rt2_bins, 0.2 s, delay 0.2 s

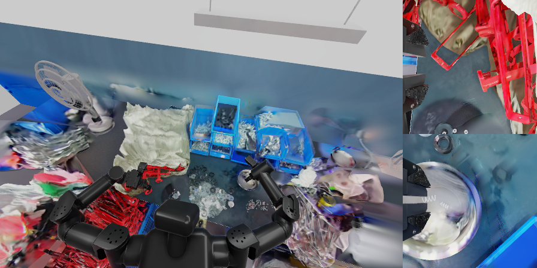R 482 -466 109, 17 12 -98, 57 -82 0, 10. L 378 308 139, 17 -3 -99, -17 -99 0, 26. Camera -48 -65 1234, 66 -2 -75, 1 -100 3

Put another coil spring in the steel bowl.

0 128 128 107 128 127 129 255 128 128 128 128 128 128 175
